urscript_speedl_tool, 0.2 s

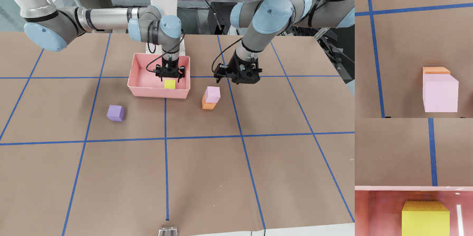R -10 626 510, 0 100 0, -100 0 3, 88. L 248 500 410, 1 99 10, -100 0 3, 87. Camera 698, 4 91 41, 100 -5 0

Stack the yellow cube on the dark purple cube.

speedl(in_tool([0.007, -0.001, 0.018, 0.00, 0.00, 0.00]), a=5) # right
rq_move(0) # right
speedl(in_tool([0.000, 0.000, 0.000, 0.00, 0.00, 0.00]), a=5) # left
rq_move(0) # left
